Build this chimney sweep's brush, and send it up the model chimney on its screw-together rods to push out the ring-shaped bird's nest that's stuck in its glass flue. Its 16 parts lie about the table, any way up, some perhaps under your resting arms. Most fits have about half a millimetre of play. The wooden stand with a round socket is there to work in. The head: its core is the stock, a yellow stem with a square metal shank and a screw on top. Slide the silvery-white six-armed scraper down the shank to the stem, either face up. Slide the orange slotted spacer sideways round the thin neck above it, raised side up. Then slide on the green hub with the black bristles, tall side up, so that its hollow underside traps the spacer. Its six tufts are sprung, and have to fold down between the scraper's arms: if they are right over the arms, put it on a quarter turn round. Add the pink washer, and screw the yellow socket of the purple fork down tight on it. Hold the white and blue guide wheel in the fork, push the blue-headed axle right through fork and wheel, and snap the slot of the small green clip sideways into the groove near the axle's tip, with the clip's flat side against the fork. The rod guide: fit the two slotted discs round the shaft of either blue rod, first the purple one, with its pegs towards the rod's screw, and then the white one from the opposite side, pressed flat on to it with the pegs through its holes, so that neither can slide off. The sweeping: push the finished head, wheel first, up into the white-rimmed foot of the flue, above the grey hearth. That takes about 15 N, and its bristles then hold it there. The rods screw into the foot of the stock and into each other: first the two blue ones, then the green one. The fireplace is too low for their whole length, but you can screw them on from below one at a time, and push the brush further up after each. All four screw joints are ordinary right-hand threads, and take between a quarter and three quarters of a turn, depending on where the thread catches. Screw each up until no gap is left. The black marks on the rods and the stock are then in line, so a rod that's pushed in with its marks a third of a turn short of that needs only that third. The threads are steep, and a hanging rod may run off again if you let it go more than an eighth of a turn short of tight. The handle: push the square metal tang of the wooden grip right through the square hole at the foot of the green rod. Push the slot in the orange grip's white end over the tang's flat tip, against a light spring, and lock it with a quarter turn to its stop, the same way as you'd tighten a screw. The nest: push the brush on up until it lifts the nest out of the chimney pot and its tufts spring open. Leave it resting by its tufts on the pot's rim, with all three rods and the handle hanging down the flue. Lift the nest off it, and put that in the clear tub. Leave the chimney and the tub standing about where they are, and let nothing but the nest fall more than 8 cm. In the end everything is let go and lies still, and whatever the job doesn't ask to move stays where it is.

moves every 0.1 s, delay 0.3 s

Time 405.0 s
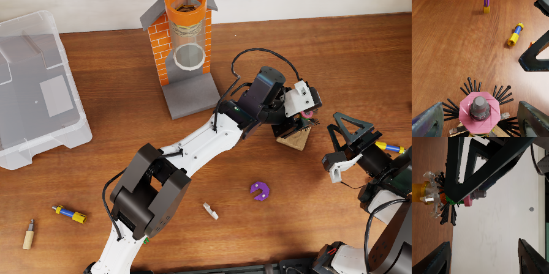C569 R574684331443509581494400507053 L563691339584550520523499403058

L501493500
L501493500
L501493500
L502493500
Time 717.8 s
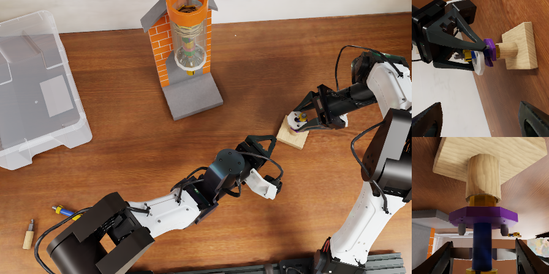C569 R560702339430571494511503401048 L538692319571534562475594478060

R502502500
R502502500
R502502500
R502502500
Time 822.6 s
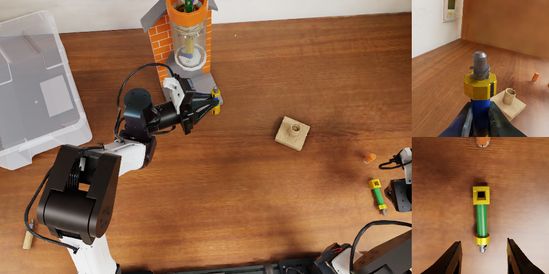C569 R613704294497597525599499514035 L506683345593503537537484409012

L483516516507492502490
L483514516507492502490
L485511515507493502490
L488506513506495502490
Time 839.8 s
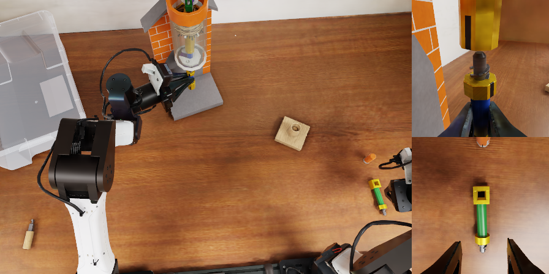C569 R613704294497597525599499514035 L491692366589501546546499411012

hold
L500503500
L500503500
L500503500
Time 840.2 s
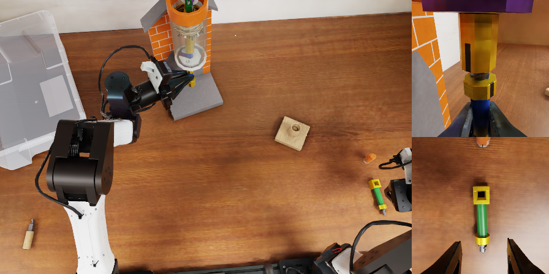C569 R613704294497597525599499514035 L491689366589500546546500411012

L500503500
L500503500
L500502500
hold
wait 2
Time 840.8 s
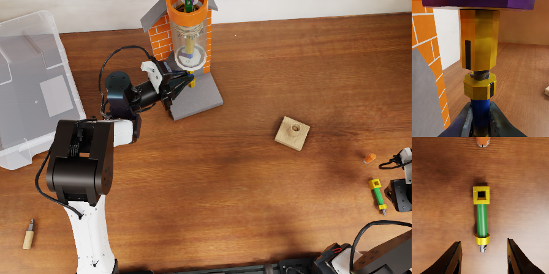C569 R613704294497597525599499514035 L491690366589500546546499411012

hold
L500499500
L500497500
L500494500
L500492500
L500492500
L500493500
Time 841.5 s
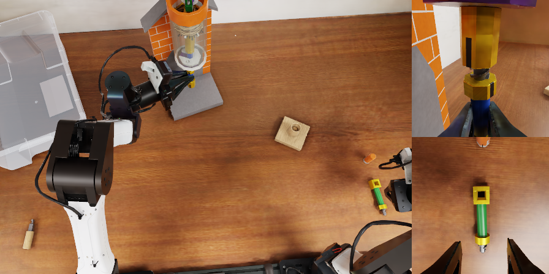C569 R613704294497597525599499514035 L491690366589501546546498411012

L500495501
L500496501
L500496501
L500496501
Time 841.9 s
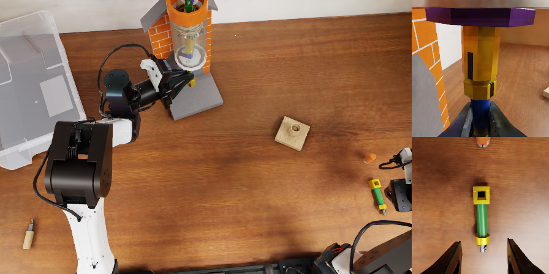C569 R613704294497597525599499514035 L491688366589501546546498411012

L500495501
L500496501
L500496501
L500496501
L500496501
L500496501
L500496501
L500496501
L500496501
L500496501502497500490
L500497502502494499490
L500497502501491499490
L501498503500488499490
L500497503500486499490
L503497503501484499490
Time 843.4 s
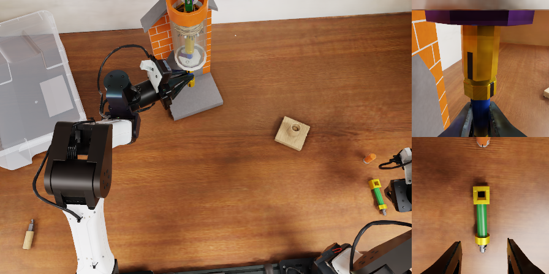C569 R613704294497597525599499514035 L491688366588501547547499412012

L503497503501483499490
L503497504500483498490
L501497505500482498490
L500496505500482498490
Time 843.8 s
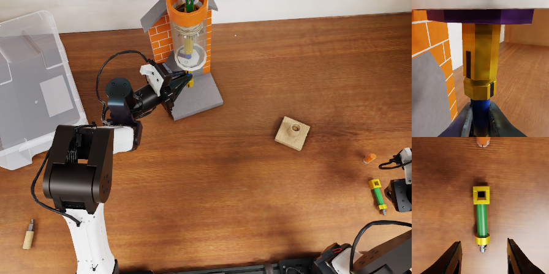C569 R613704294497597525599499514035 L490688366582501558558499418012

L499496505500482498490
L498496505500482498490
L498496504500481498490
L498496504500481498490
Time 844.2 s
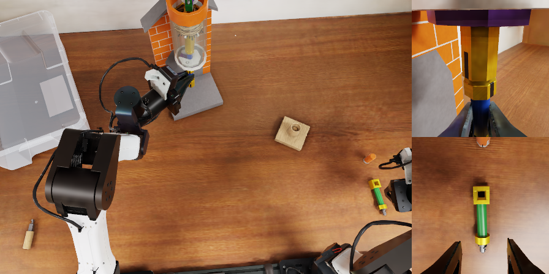C569 R613704294497597525599499514035 L491688366572501569569500428012

L498496503501481498490
L496496503501481498490
L496496503501481498490
L495496503501481498490
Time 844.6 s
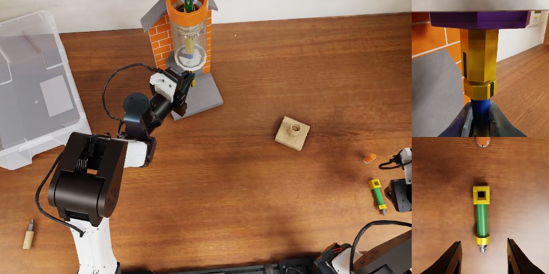C569 R613704294497597525599499514035 L491688366560501580580500440012

L495496502501481498490
L495496502501481497490
L495496502501482497490
L495497502501483498490
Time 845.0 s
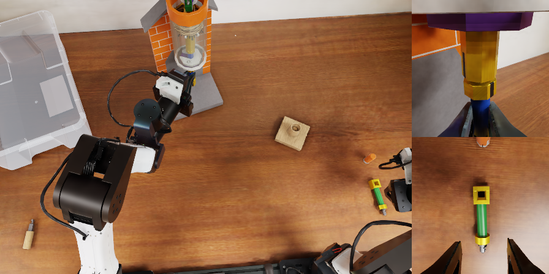C569 R613704294497597525599499514035 L491688367547501588588500453012

L495497501501485498490
L495497501501487498490
L496497501501491498490
L497497500501494498490
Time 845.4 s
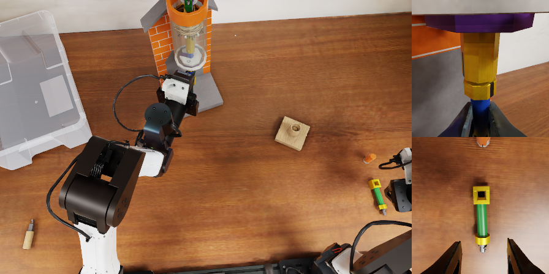C569 R613704294497597525599499514035 L491688367534501594594500466012

L499496500501497498490
L500495500501498498490
L500495500501498498490
L500495500501498498490
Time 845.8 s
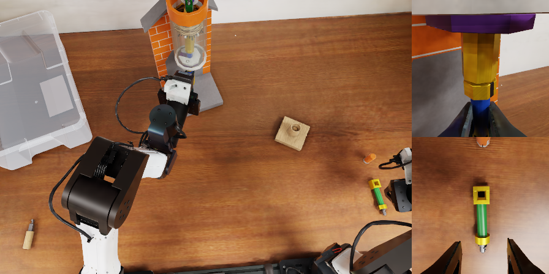C569 R613704294497597525599499514035 L490688367528501596596500472012

L500495500501498498490
L500495500501498498490
L500495500501498498490
L500495500501498498490
L500495500
L500496500
L500495500
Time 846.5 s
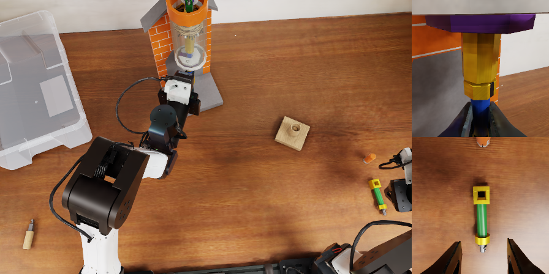C569 R613704294497597525599499514035 L490688367527501596596500473012

L500495500
L500496500
L500495500
L500495500
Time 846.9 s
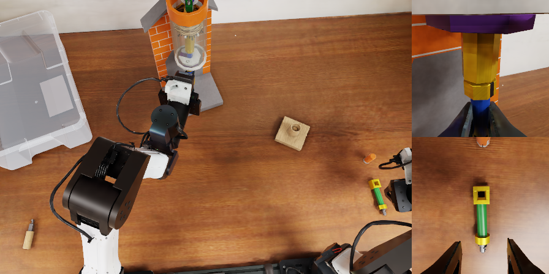C569 R613704294497597525599499514035 L490688367526501597597500474012

L500497501501498498490
L501498501501496498490
L500498501501493498490
L499498502501491498490
L499499503501488499490
L498498503501486499490
L497498504501485499490
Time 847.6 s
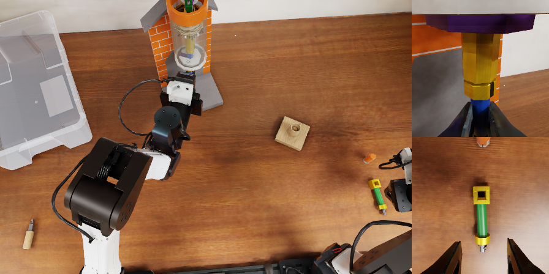C569 R613704294497597525599499514035 L491688367522501598598499478012

L497498506501484499490
L498499507501484499490
L498499507502483499490
L498499508502483499490
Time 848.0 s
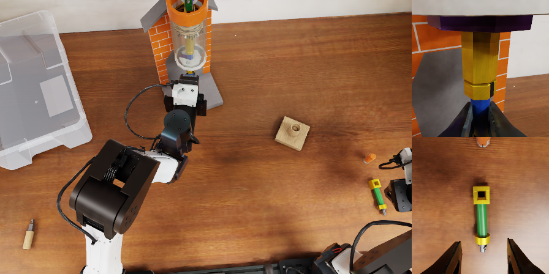C569 R613704294497597525599499514035 L490688365510502600600499490012

L498500508502483499490
L498500508502483499490
L498501507502483499490
L498501507501483499490
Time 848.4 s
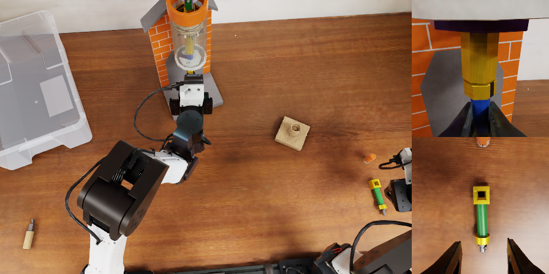C569 R613704294497597525599499514035 L490687365494502600600500506012

L498501506501483499490
L498501506502483499490
L498501505502483499490
L498502505501483500490
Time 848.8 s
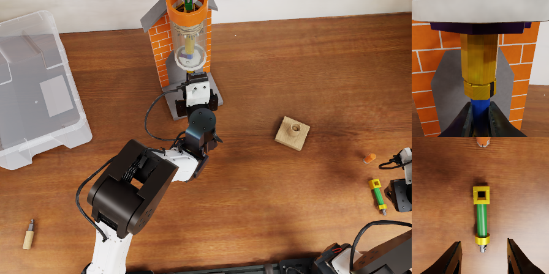C569 R613704294497597525599499514035 L490687366479502598598500521012

L498502505501483500490
L498502505501483500490
L499503504501483500490
L500504504500483500490
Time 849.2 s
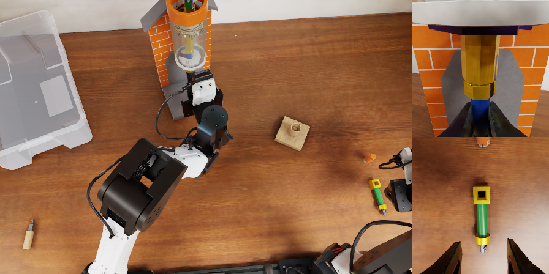C569 R613704294497597525599499514035 L490687366464501593593499536012

L500504503500484500490
L500504502500485500490
L500505502500486500490
L500505503500487500490
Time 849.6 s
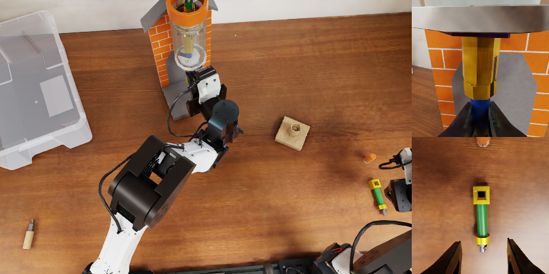C569 R613704294497597525599499514035 L489687366449501586586499551012

L500505503500489499490
L499505503500492500490
L499505503501495499490
L499504504502497499490
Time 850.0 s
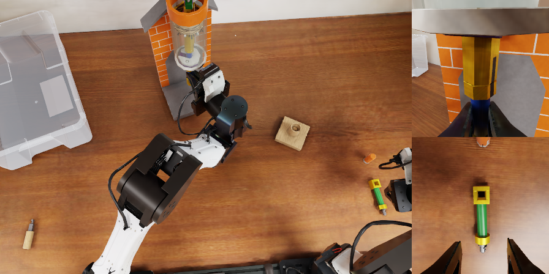C569 R613704294497597525599499514035 L489686366439500579579500561012

L499502504502498498490
L499502504502498498490
L500502504502498498490
L500502504502498498490
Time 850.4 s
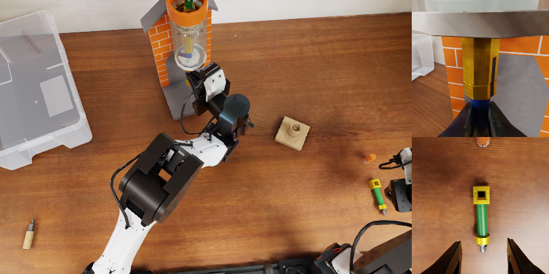C569 R613704294497597525599499514035 L489686366437500577577500563012

L500502504502498498490
L500502504502498498490
L500502504502498498490
L500502504
L500502503
L500502502
L500502501
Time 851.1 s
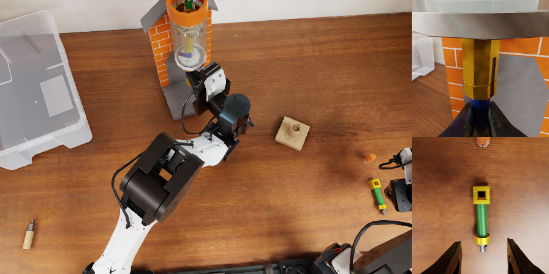C569 R613704294497597525599499514035 L489686366436500577577500564012

L500502501
L500502501
L500502502
L500502502
L500502501
L500502501
L500502501
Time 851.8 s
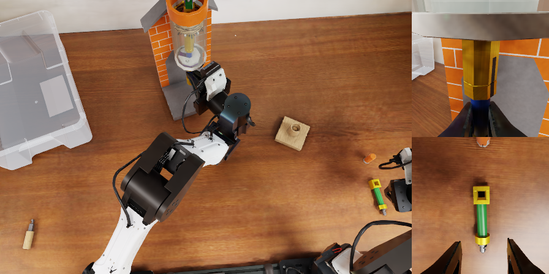C569 R613704294497597525599499514035 L489686366436500576576499564012

L500502501
L500503501
L500503501
L500503501500500500530
L500503501500500500530
L500506501499501501520
L500513500495502505500
L500514500494502506500
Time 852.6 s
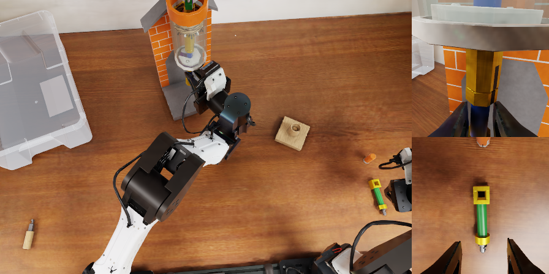C569 R613704294497597525599499514035 L489684366435499576576494565031

L500515500493502506500
L501515500493502506500
L501515501493503506500
L501514501493503506500
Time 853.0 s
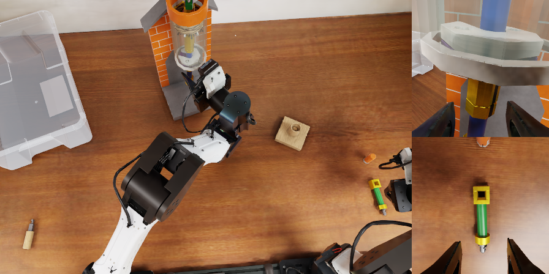C569 R613704294497597525599499514035 L489683366434499575574489566041

L501514501493503507500
L501513501494503506500
L501513501493503507500
L501514501493503507500
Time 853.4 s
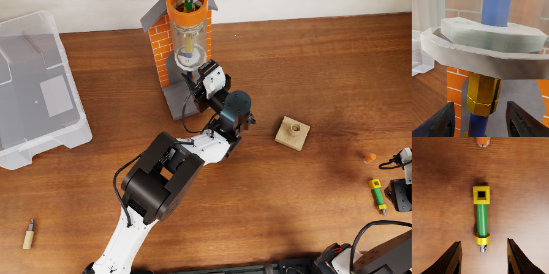C569 R613704294497597525599499514035 L489684366433499575574490566041

L501514501493503507500
L501514501493503507500
L501514501493503507500
L501514501493503507500
L501514500493502507500
L500514500493502506500
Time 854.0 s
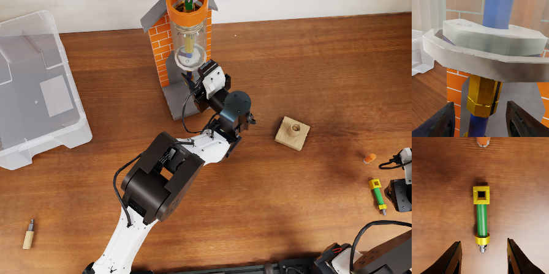C569 R613704294497597525599499514035 L489683366433499575574489566041

L509514491493503506500
L517513482494504506500
L526509477495511506500
L535507473493518508500
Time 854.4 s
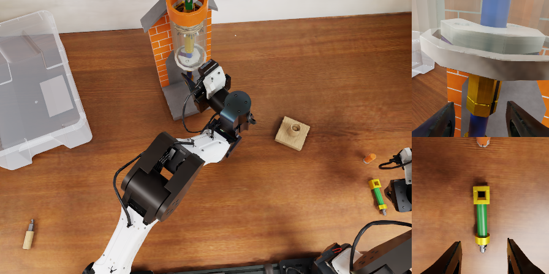C569 R613704294497597525599499514035 L489684366433499575574491566041

L534503475494523510500
L533493480497526508500
L532492482497528508500
L533496482496530509500
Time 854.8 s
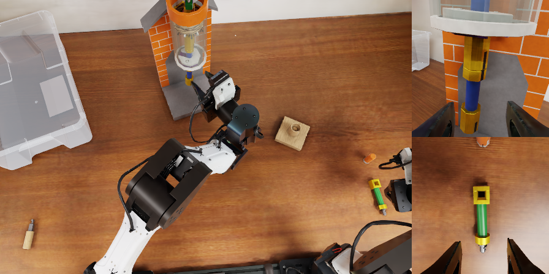C569 R613704294497597525599499514035 L497685360440499580580492560041

L527502485497531508500
L520508488497531508500
L502519497496528508500
L488526504495525507500
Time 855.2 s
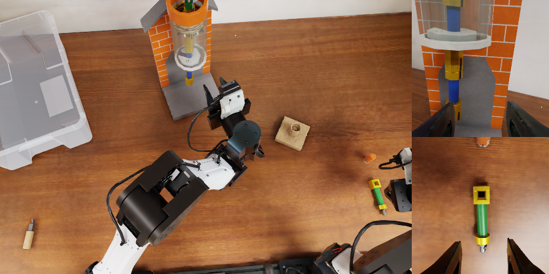C569 R613704294497597525599499514035 L505680354460497592592494540041

L481526507495520506500
L479526504494519504500
L484524499494520503500
L485523496495519502500
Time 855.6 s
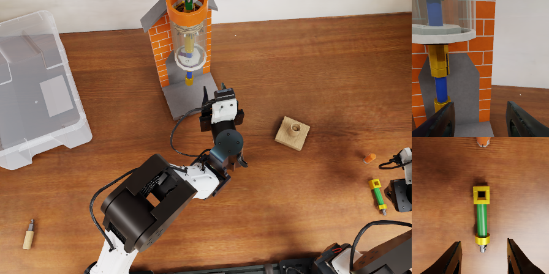C569 R613704294497597525599499514035 L503683354481497598598498519041

L492519495495515502500
L496520493494514503500
L496518491495513503500
L493518491495511503500
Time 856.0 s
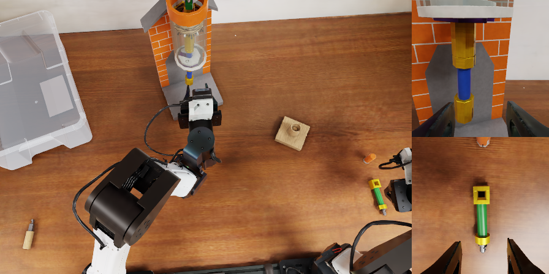C569 R613704294497597525599499514035 L494687357492499600600498508041

L493518491494510503500
L495517491494509503500
L497514491495508502500
L498514493496507503500
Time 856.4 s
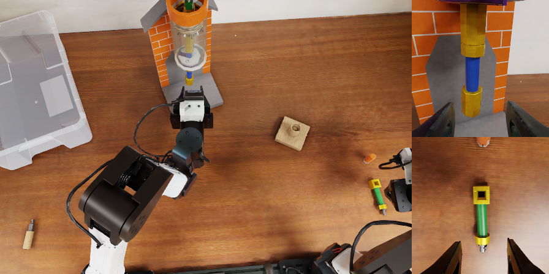C569 R613704294497597525599499514035 L491690357500502600600498500041

L499514496496507503500
L498516498495506503500
L499517497495506503500
L500517496495505503500
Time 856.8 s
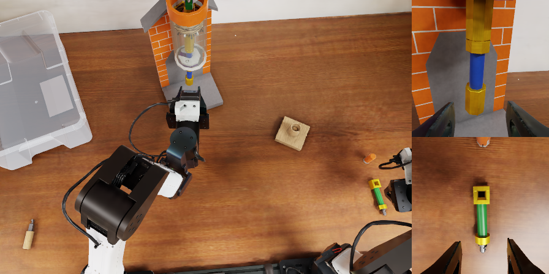C569 R613704294497597525599499514035 L490690357503501600600497497041

L501517495495505504500
L502517494495504504500
L501517494495504504500
L501517494495504504500
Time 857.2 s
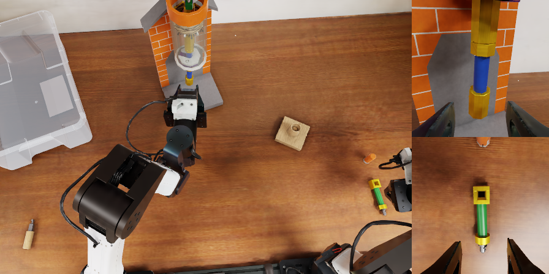C569 R613704294497597525599499514035 L489690358505501600600497495041

L501517494495504504500
L501517494495504504500
L501517494495504504500
L501517494495504504500
L500517494495503504500
L500515495495502503500
L499510497497501502500
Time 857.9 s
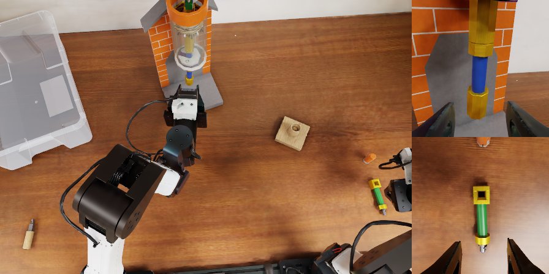C569 R613704294497597525599499514035 L489691358506501600600497494041

L499508497
L499507497
L499507497
L498507497
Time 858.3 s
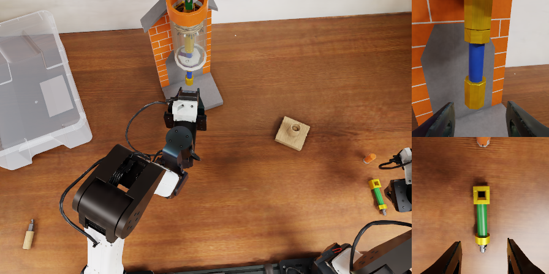C569 R613704294497597525599499514035 L490693357508504600600498492041

L498507497
L499507497
L498507497
L498507497
L499507497
L499506498
L499506498
L499507505498501502500
L498508511498502502500
L499506511499502502500
L502504514500503502500
L504506514499504502500
L504507515499503503500
